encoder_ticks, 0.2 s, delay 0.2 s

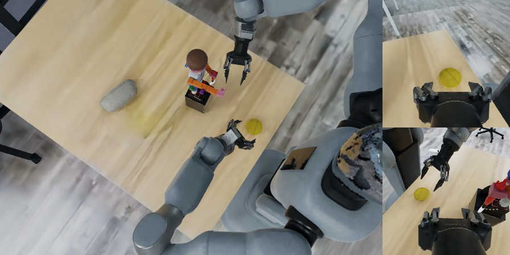R joints -134 -39 66 88 51 24 -63, 387 -206 159, -27 60 -75, 90 44 3, 53. L joints -8 -54 86 -110 -47 16 23, 238 -106 56, -23 -67 -71, -94 33 0, 88. Camera 251 250 1356, 14 -18 -97, -82 -57 -1
524,1603,2804,3052,2631,2322,1335,53,1962,1431,3023,800,1508,2228,2307,88

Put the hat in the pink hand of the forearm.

493,1571,2797,3067,2587,2310,1381,54,1962,1430,3023,800,1508,2228,2307,87
